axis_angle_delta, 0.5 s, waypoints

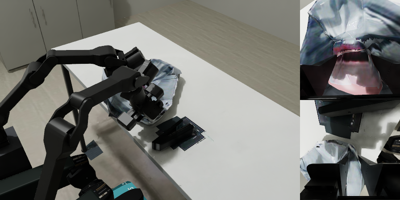R 476 -77 55, 33 17 -93, -92 -15 -36, 17. L 554 88 47, 55 17 -82, -14 -95 -28, 86. Camera 58 -688 742, 45 62 -64, 81 -59 0

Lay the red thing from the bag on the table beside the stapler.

right position: 0.1 -0.5 -0.1; rotation: -0.51 0.09 -0.85 1.4; gripper: 0.0
left position: -0.9 1.1 1.8; rotation: -0.36 -0.07 0.93 3.8
